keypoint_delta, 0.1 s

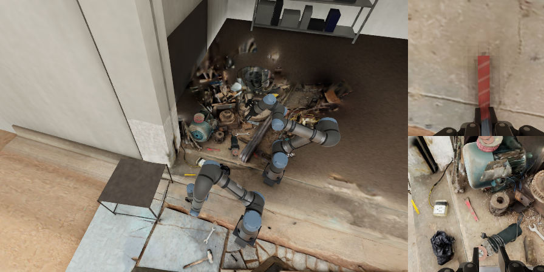R 326 1159 1158, -41 88 25, 55 2 84, 26. L -106 1843 745, 1 100 -1, 99 -1 -11, 12. Camera 1882, 0 76 65, 100 0 0

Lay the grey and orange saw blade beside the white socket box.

R500500500498500496502500504 L499495500487500501511500498
